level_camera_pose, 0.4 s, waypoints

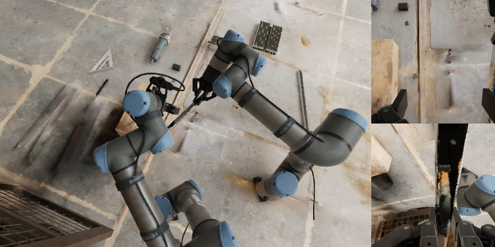R 53 840 442, -43 75 -50, 75 -1 -66, 20. L -85 793 399, 18 89 43, 92 0 -39, 88. Camera 1269, 0 93 37, 100 0 0
R513710361457575450575499434020 L479698350518589543592500461088

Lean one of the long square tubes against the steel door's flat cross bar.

R513710360457575451575500434000 L504693350531588535575500434088
